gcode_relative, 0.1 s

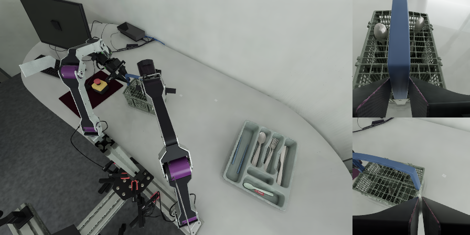R 324 122 265, 51 40 -76, 56 -82 -6, 4. L 330 383 161, 20 -68 -71, -96 -29 0, 16. Camera -6 -250 816, 41 33 -85, 62 -78 -1

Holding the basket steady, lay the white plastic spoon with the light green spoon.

T1 G91 G1 X1.4 Y-9.4 Z-2.1 A-0.3 B0.7 C-1.4 S0.0
T2 G91 G1 X0.0 Y0.0 Z0.0 A0.0 B0.0 C0.0 S0.0
